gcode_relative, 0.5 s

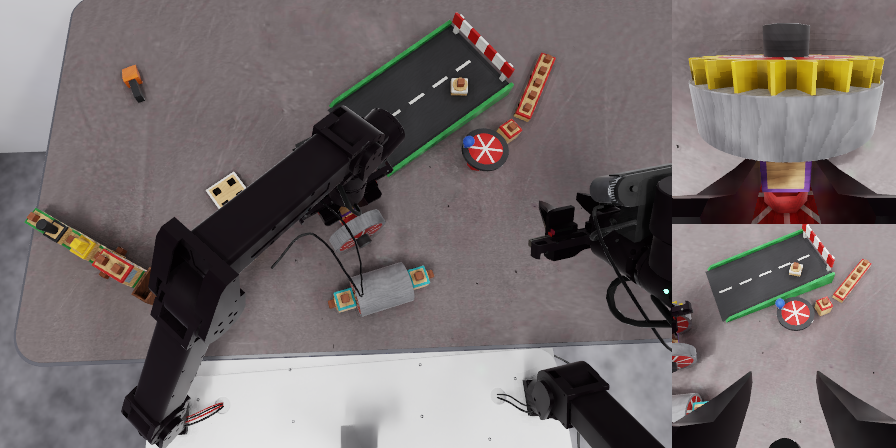R 244 -260 260, 68 12 -73, 17 -99 -1, 49. L 322 5 53, -1 2 -100, 47 -88 -2, 31. Camera 76 32 765, 30 -1 -95, -5 -100 0

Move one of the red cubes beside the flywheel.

T1 G91 G1 X0.0 Y0.0 Z0.0 A0.0 B0.0 C0.0 S48.9
T2 G91 G1 X-0.4 Y1.2 Z-1.2 A-0.1 B-0.4 C0.1 S56.5
